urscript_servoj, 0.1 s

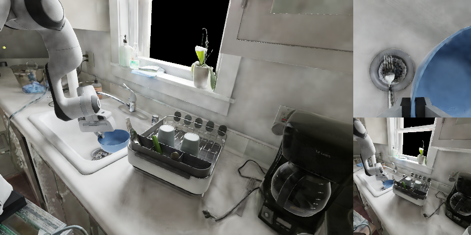R joints 17 44 -10 -126 -33 169 73, 504 59 -58, 6 -22 -97, 24 -94 23, 4. Camera -109 -597 496, 85 31 -43, 39 -91 12
servoj([0.2988, 0.7707, -0.1826, -2.1985, -0.5792, 2.9462, 1.2738])
rq_move(242)

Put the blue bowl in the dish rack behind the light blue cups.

servoj([0.2444, 0.5549, -0.1682, -2.3428, -0.5795, 2.8800, 1.2008])
rq_move(255)
